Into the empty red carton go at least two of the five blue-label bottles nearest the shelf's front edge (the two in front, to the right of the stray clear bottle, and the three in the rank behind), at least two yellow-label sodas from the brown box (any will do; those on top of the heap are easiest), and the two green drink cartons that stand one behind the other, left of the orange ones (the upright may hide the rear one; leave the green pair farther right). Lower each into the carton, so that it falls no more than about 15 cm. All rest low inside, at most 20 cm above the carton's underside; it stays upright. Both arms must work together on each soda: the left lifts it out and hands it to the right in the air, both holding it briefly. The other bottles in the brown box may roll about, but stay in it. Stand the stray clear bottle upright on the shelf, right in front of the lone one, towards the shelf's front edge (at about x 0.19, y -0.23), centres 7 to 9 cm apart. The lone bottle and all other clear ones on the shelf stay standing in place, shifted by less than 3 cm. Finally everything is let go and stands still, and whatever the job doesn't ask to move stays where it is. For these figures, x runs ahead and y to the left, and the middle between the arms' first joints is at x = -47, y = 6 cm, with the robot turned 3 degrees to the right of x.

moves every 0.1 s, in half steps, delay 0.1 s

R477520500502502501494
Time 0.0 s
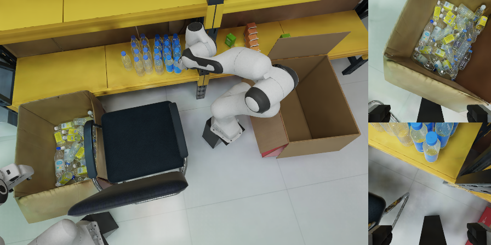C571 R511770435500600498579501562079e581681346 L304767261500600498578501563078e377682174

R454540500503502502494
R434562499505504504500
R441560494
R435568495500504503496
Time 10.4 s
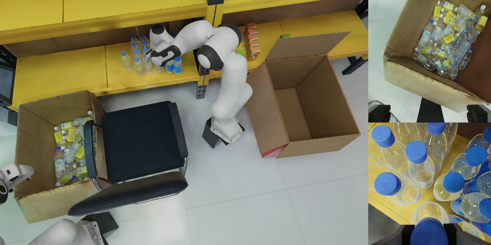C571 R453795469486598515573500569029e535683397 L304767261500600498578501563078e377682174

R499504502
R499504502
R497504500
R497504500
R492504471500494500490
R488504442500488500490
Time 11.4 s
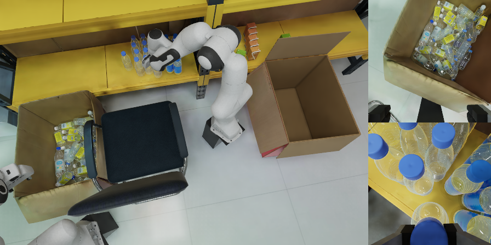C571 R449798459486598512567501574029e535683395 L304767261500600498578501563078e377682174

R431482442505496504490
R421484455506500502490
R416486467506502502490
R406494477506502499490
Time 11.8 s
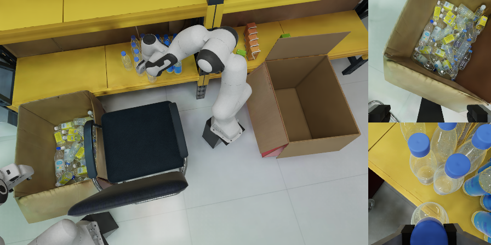C571 R440796449484598511565502576029e532683393 L304767261500600498578501563078e377682174

R399502486505502497490
R397510492505502497490
R392512504505502497490
R388514513505502497490
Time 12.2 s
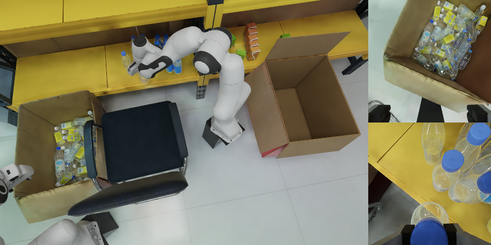C571 R427794444483598511564503576029e527686394 L304767261500600498578501563078e377682174

R391514518505504497490
R396514538507504498490
R403514551507504498490
R414514560508502496490
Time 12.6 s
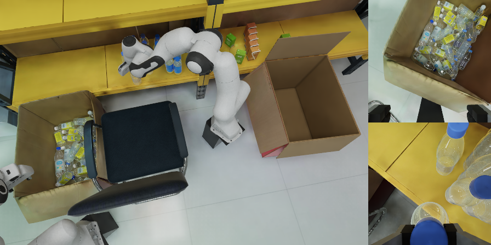C571 R414795445483598509565504576029e519692398 L304767261500600498578501563078e377682174

R432514553508502496490
R447520550509502495490
R458526543511500496490
R466528539511500496490
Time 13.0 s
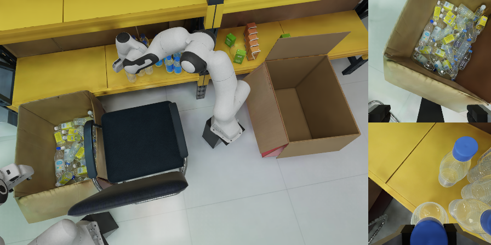C571 R405796451482598509566505575029e514698402 L304767261500600498578501563078e377682174

R471526536511500496490
R475522531511498496490
R478520528511498496490
R479516527509498495490
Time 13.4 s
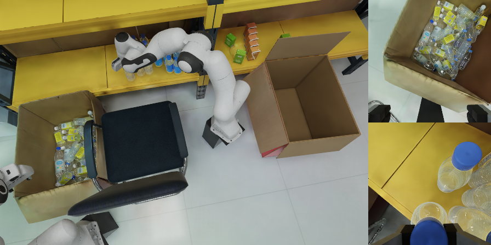C571 R403799455482598509566505575029e511702405 L304767261500600498578501563078e377682174

R480516525509498495490
R480516525509498495490
R483514522511498496490
R485512519511498496490
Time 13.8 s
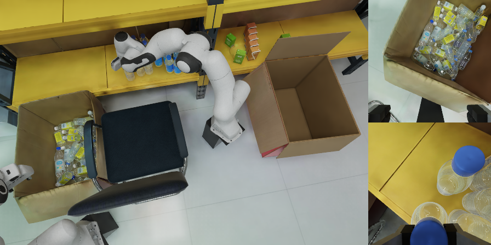C571 R401801456482598509566505575029e509704406 L304767261500600498578501563078e377682174

R488510516511498496490
R487506513511498496490
R488506511511496496490
R490506513512496494490
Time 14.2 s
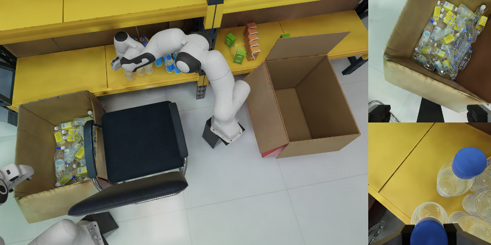C571 R401801457482598509566505575029e509705406 L304767261500600498578501563078e377682174

R491506508509498495490
R493506505505500497490
R496502502
hold
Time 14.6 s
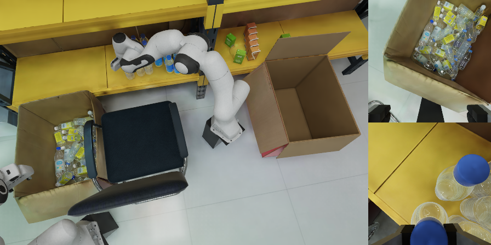C571 R400802458484598513564501576029e507706406 L304767261500600498578501563078e377682174

hold
hold
hold
hold
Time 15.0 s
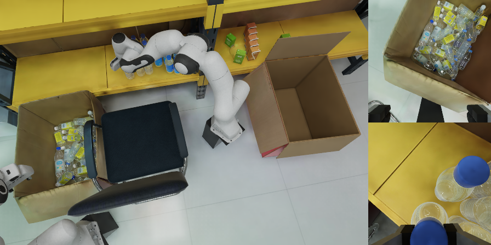C571 R399802459484598513565500576029e507706406 L304767261500600498578501563078e377682174

R503500500500500500520
R503500500500500500520
R503500500500500500519
R504502498
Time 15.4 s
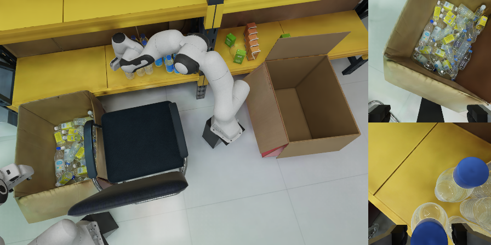C571 R399802459484598514565500576048e507706406 L304767261500600498578501563078e377682174

R504504498
R504504498
R504504498
R504504498
R504504498
R504504498
R504502498
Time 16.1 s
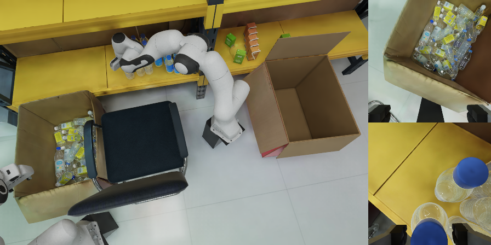C571 R399802459484598513565500576047e507706406 L304767261500600498578501563078e377682174

hold
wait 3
R512474492
R525450484
R551438484497500498505
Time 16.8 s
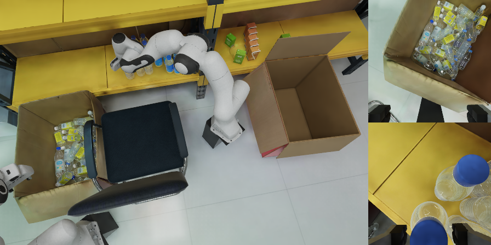C571 R400802459485598513565500576047e508706406 L304767261500600498578501563078e377682174

R576432484494500495505
R585438486492500494500
R596458489491500495500
R600478493489498494500
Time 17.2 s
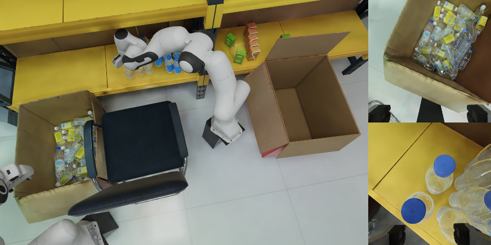C571 R408793459487598514566498575050e513699403 L304767261500600498578501563078e377682174

R602492494488498496500
R602498497487500497507
R599496497487500500507
R595494499489500501500
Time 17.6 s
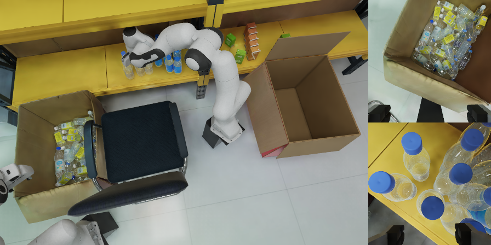C571 R423793461492599512567496574055e521692402 L304767261500600498578501563078e377682174

R594492501490500503500
R592492499492500504500
R591492501493502505500
R591492501493502505500
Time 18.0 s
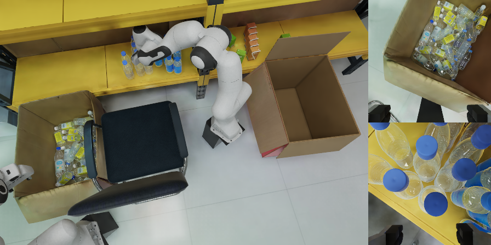C571 R438794463495599510568496573056e528688400 L304767261500600498578501563078e377682174

R593492502492502507500
R592492504492502507500
R592492507493502505500
R593492508493502505500
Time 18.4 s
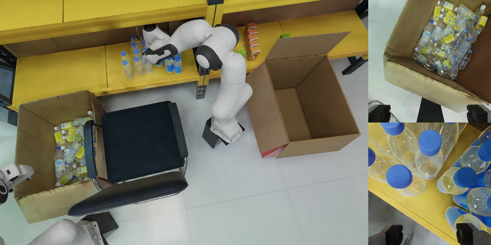C571 R452794465497600507570497571056e534684397 L304767261500600498578501563078e377682174

R589492507495502506500
R588492508495502506500
R588492508495502506500
R582492506495502506500
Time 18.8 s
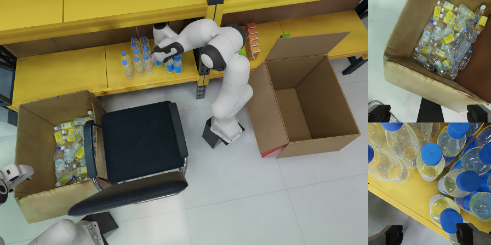C571 R467795468499600505572497570056e539681395 L304767261500600498578501563078e377682174

R559490503497502508500
R547490502498500509500
R537490501498500509500
R533492501498500509500
